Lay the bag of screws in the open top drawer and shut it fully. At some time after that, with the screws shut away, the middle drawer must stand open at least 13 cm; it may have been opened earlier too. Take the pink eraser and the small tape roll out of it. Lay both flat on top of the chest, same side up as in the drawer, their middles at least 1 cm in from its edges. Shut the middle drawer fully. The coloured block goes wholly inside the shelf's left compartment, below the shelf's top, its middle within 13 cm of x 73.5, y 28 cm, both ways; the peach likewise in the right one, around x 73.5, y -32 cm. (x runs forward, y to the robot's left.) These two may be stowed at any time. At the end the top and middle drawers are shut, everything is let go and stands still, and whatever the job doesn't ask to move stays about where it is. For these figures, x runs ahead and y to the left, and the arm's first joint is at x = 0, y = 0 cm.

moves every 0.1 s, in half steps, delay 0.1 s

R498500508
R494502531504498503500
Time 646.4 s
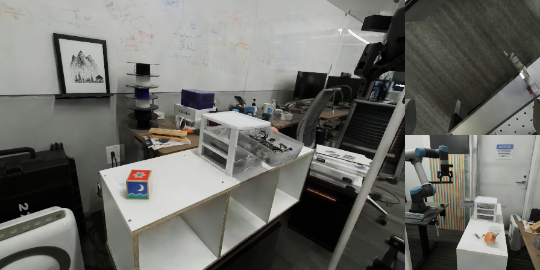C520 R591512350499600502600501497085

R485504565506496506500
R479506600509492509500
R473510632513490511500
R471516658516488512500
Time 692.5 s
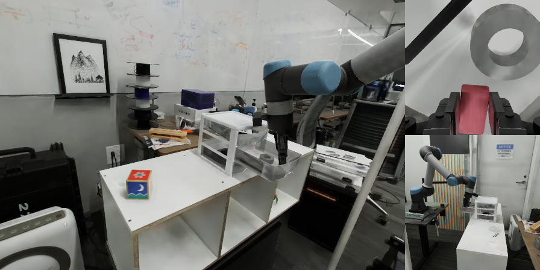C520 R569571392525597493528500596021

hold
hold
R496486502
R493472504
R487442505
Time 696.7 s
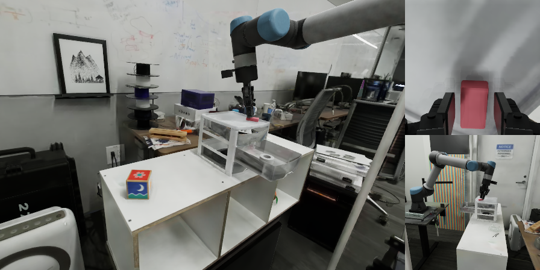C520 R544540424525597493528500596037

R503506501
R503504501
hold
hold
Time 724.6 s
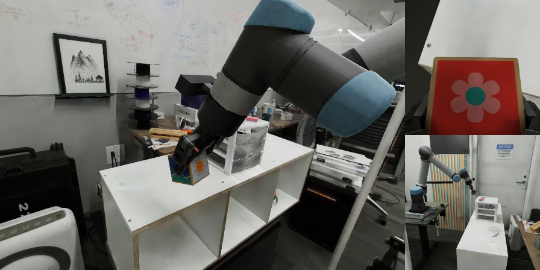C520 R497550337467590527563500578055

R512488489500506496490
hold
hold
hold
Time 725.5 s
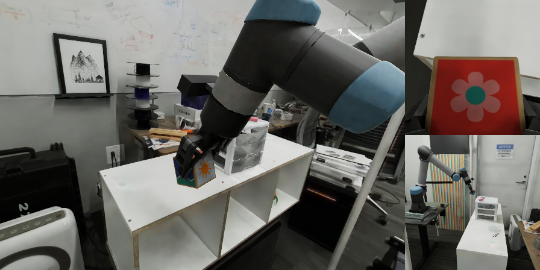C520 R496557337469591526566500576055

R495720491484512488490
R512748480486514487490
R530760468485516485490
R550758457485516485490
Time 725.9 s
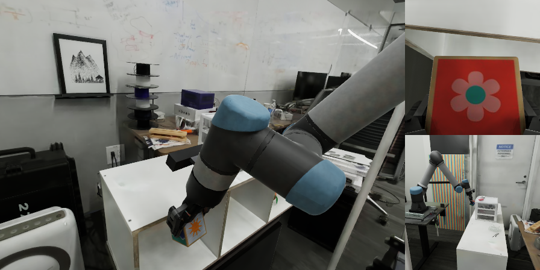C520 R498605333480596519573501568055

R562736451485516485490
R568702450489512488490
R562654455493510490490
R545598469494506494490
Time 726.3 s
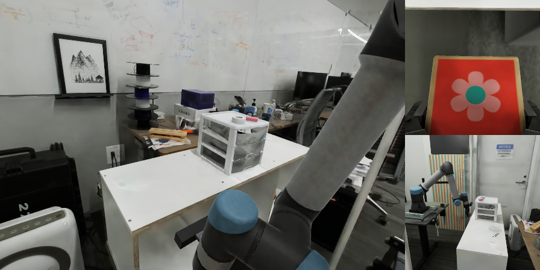C520 R509639325488598514578500563055

R521544484
R509514495
R504504498
R504504498
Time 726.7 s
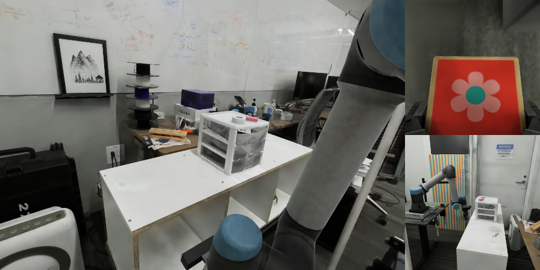C520 R511642324489599513578500562055

R502504499
R502504499
R488506516504500503490
R453516557513500511490
R410530612524498523490
R385540657535498531490
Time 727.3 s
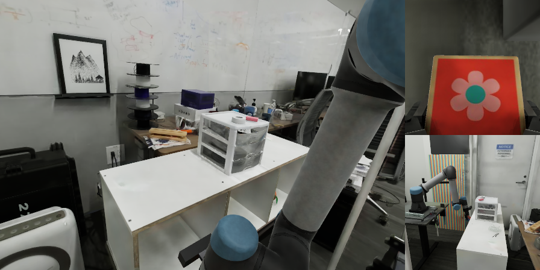C520 R501646337480595523578502563055

R383542683542498536490
R400538685546502534490
R427532669544502531490
R454524634538504525490
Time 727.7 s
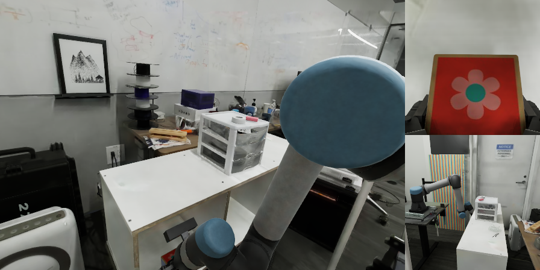C520 R483652368461579547578501563055

R477516585525502516490
R491506539511502508490
R499502512
hold
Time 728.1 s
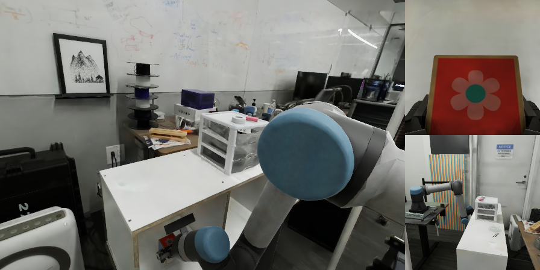C520 R481653376458573553578500562055

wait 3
R501508502
R500516500
R500522500
R500522500
R500514500500500500525
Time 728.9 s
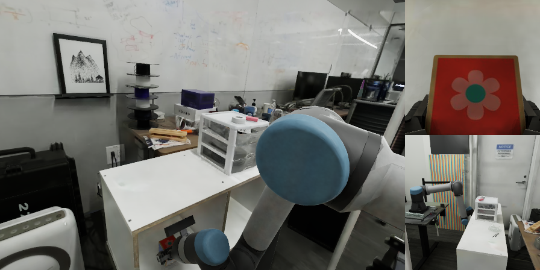C520 R481657376458573554579500562055

R500506500500500500525
R500500500500500500525
R500500500500500500517
hold
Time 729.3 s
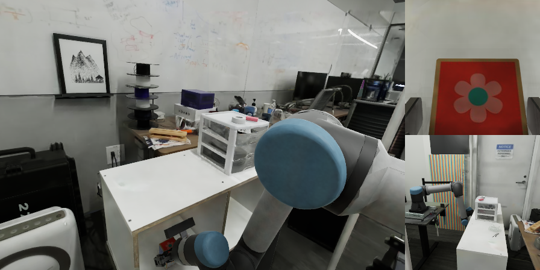C520 R481657376458573554579500562079

hold
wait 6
R516484480499500498500
R533468460496500497500
R551448434494500494500
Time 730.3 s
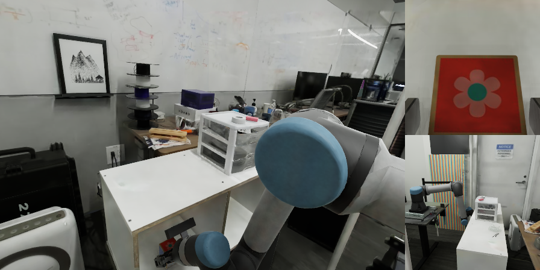C520 R484656373459574553579500562079

R557438424493500495500
R561432415493500495500
R562430417493500495500
R553438426494500497500
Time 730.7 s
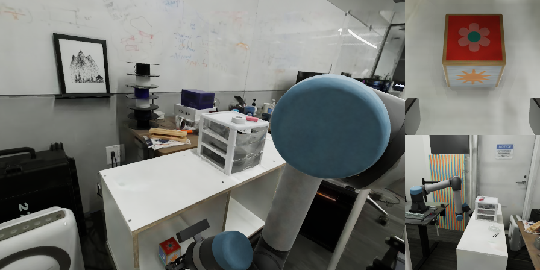C520 R496645358462578549579500562079

R546444437495500496500
R524466464
R508482485
R497496499
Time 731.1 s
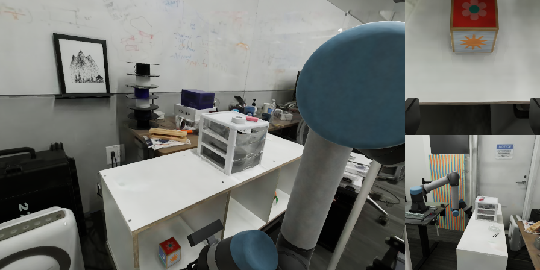C520 R502638351463580548579499562079

R497496499
hold
hold
hold
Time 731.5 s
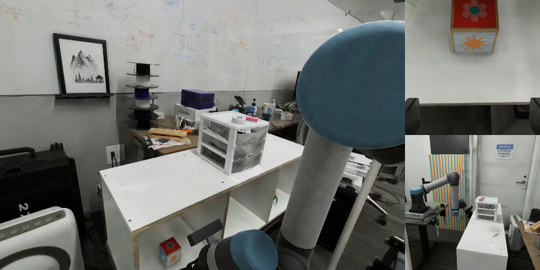C520 R502638351463580548579499562079

hold
hold
hold
hold
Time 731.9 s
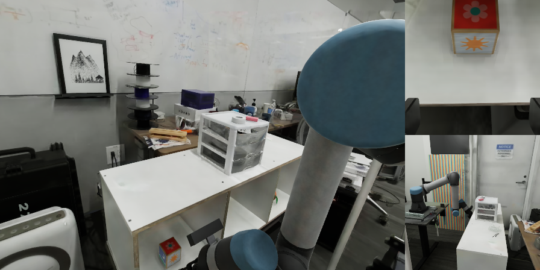C520 R501638351463580548579500562079

hold
hold
hold
hold
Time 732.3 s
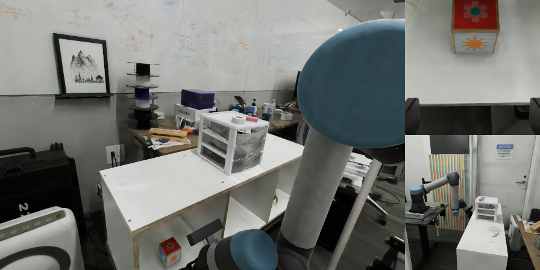C520 R501638351463580548579500562079

done
